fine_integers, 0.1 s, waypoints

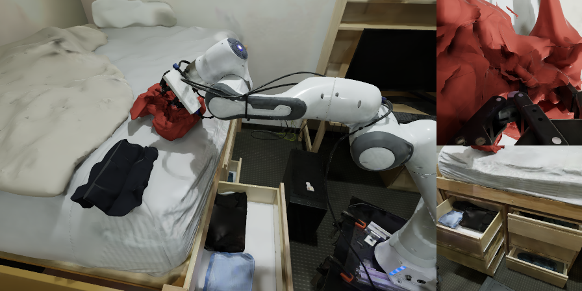R 915 180 87, 77 16 -61, 60 12 79, 41. Camera 340 667 484, 43 -62 -65, -82 -57 0
91451,18040,8651,15290,18642,9191,4066

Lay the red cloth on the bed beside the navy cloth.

91618,18245,8567,15266,18571,9220,234
